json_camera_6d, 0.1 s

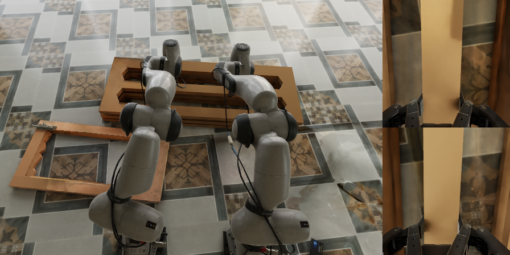R 231 -216 1368, -1 45 89, -3 89 -45, 58. L -108 -234 1374, -4 47 88, 4 -88 47, 58. Camera 1187, 2 -48 -88
{"right": {"position": [0.231, -0.216, 1.368], "rotation": [0.999, 0.032, -0.001, -0.029, 0.890, -0.454], "gripper": 0.058}, "left": {"position": [-0.108, -0.234, 1.374], "rotation": [-0.998, -0.054, -0.019, 0.038, -0.883, 0.468], "gripper": 0.058}}

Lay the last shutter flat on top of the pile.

{"right": {"position": [0.226, -0.202, 1.397], "rotation": [0.998, 0.056, -0.012, -0.055, 0.873, -0.485], "gripper": 0.018}, "left": {"position": [-0.108, -0.229, 1.398], "rotation": [-0.997, -0.074, -0.001, 0.064, -0.877, 0.476], "gripper": 0.018}}
